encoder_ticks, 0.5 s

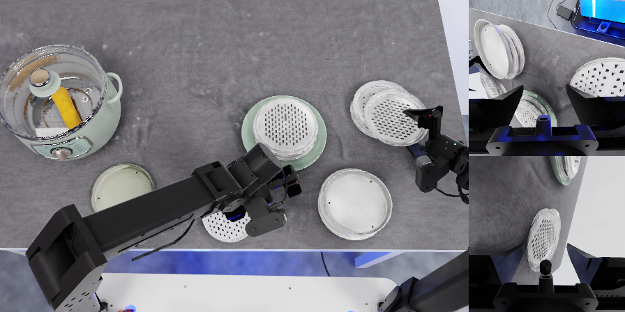R joints -29 104 47 7 -48 -131, 399 -384 52, 74 43 -52, 45 25 86, 86. L joints -55 106 73 -29 9 107, 237 -68 61, 15 -46 -88, -25 84 -48, 87. Camera -1 -3 884, 37 2 -93, 0 -100 -2
1717,3233,2583,2129,1507,562,86,1427,3249,2874,1716,2150,3262,87

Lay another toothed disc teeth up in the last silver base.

1717,3234,2583,2135,1514,569,87,1427,3249,2874,1716,2150,3262,88
